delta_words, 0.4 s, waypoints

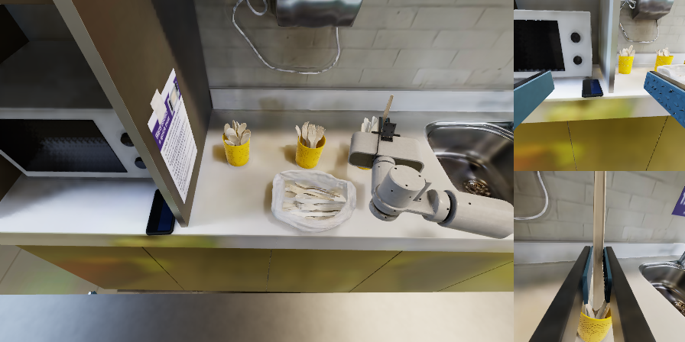R 364 465 545, 33 9 94, 94 -11 -32, 10. L -282 546 97, 8 -1 100, 100 0 -8, 94. Base. Head 0 52. Camera 681, 0 78 62, 100 0 0

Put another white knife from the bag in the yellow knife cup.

R right 13 down 31 away 6 tipaway 4 cw 3 tipleft 5 close 4 L right 0 tipaway 0 B500500500
